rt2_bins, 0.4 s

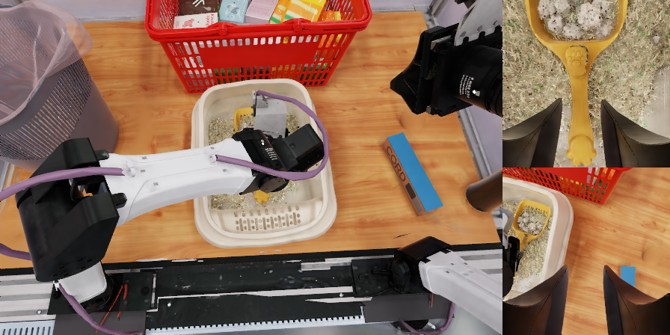R 241 -230 351, 81 26 -52, 31 -95 0, 31. L 246 -32 74, 65 1 -76, -2 -100 -3, 39. Camera -34 5 717, 38 -2 -92, -5 -100 0

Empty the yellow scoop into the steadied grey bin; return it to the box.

0 128 128 128 128 128 128 160 128 128 122 128 129 128 132
